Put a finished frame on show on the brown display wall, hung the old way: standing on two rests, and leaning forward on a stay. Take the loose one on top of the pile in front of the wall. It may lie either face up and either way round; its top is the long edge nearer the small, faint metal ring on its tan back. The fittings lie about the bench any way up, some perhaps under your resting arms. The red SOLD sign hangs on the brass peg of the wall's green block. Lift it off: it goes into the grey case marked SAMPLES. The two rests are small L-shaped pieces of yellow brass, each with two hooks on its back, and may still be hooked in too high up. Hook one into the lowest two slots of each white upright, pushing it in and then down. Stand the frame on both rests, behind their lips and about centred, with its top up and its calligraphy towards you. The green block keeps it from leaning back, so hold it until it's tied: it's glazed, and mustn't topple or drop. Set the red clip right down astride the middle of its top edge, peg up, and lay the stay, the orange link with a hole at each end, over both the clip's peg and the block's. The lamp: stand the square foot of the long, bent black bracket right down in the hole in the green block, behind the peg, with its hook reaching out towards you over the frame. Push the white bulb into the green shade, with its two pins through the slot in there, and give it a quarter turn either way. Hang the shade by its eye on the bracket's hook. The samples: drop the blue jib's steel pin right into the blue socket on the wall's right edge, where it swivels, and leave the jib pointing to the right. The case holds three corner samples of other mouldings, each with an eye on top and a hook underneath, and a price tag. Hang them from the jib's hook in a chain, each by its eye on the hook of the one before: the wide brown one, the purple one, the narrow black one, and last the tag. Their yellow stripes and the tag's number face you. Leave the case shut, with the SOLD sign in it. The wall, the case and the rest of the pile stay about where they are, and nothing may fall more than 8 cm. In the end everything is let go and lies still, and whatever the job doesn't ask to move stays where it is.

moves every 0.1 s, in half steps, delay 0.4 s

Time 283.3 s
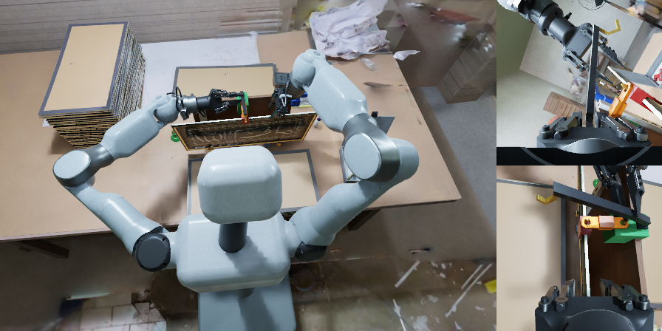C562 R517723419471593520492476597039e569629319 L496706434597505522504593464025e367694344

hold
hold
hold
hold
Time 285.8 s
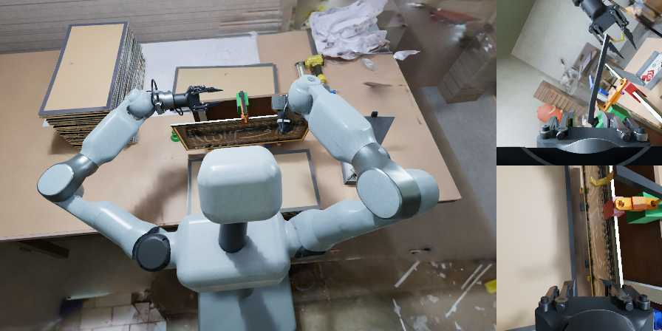C562 R525726405486594531497469595039e573629300 L476702433596512524501587451043e359696333

R520516502503510510500 L470496506490496503500
R520518502503510508500 L468502506488496503500
R520520502503510508500 L466502507488496501500
R520520502503510510500 L466502507488494501500
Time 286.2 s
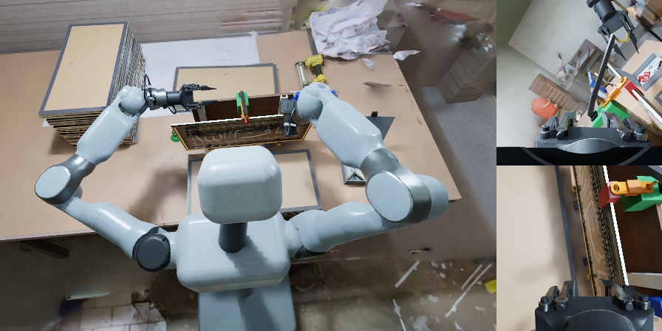C562 R529729406482592534506467594039e578631298 L470701433596515524501583444043e358696331

R522518504503510510500 L467502509488494503500
R518516503501510510500 L470502506490496503500
R518518503503510510500 L470504506490496503500
R520518504503508508500 L470506504488496503500
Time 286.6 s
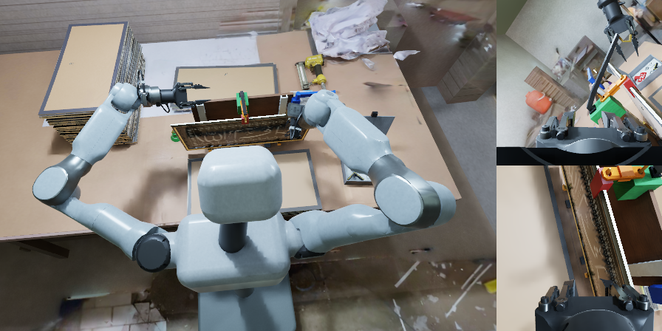C562 R533732407480590538514465592039e583633296 L464701434595519525501578437043e358695330

R518520503503508510500 L468506506488494501500
R519518507503510510500 L466506507490494501500
R518520503503510510500 L466508507490496503500
R520518504503510508500 L470506506488496503500
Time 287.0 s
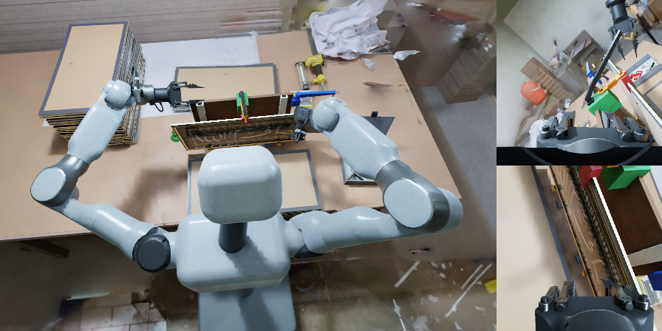C562 R537736408477588541523464590039e587636295 L459702435594523526501572431043e357694329

R518518503501508510500 L470508506488494501500
R518518505503508510500 L472510506490494501500
R519518507503510508500 L470514506490494503500
R516518505503510508500 L470512506490496503500
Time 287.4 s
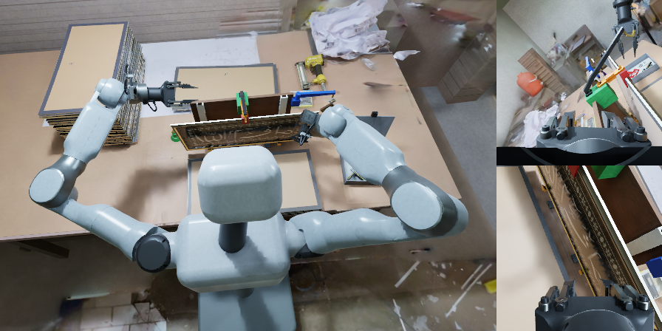C562 R540739410475585545531463587039e592639294 L452703436593526526502567426043e357694328

R519518507503508510500 L468510504488496501500
R516520505503508510500 L468512506488494501500
R512514503502506506500 L480508506494496500500
R510512501500506506500 L480510504494496500500
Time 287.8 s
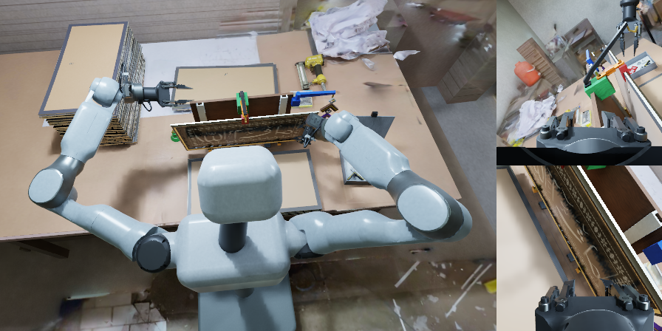C562 R544742411473583549539463584039e595642293 L447705437592529527504561421043e357694328

R515514507503508508500 L476516504490494501500
R517518507503508508500 L472520506490494501500
R514518505501508508500 L472518504490494501500
R516516505503508508500 L472520504490494501500
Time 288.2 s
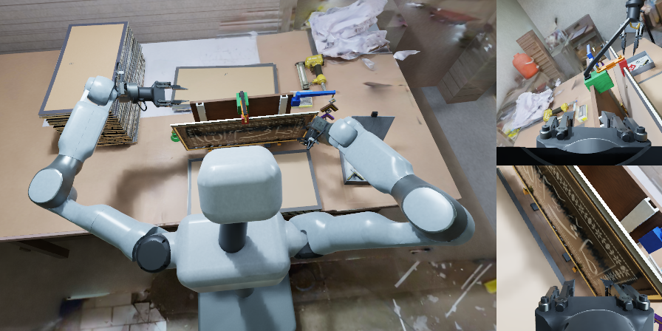C562 R547745413471580552545463581039e599645292 L442707438591532528506556417043e357693328

R517516507503508508500 L472520504490494503500
R514518505503508508500 L474520506490496503500
R515516507503508508500e520522498 L476520506492496501500
R514516505501506508500 L478522506492494501500
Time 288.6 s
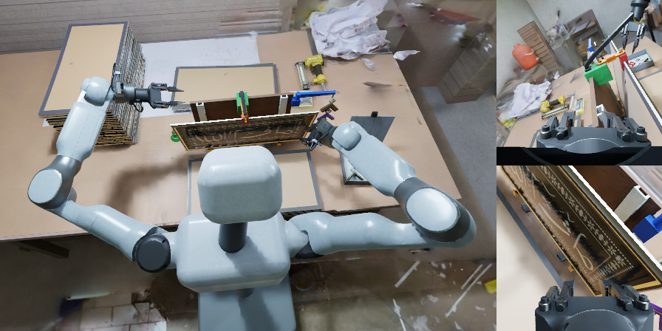C562 R550747414470578555552464578039e601648292 L437710439590534529508550414043e357694327

R515516507503506508500 L478528504492494501500
R517516509503508508500 L476526504492494501500
R515518507503508508500 L476528504490494501500
R515516507503508508500 L476526504492494501500
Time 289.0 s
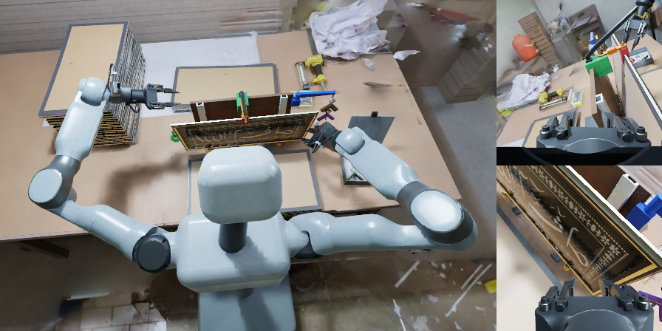C562 R553750416470575559558465574039e604651291 L433714440588537529510545411043e357694327

R514516505501508508500 L478526506492494501500
R510512503500506506500 L482520503494496500500e500492498
R513512507502506506500 L486522503494496500500e500492498
R515514509503506508500 L484524505494494500500
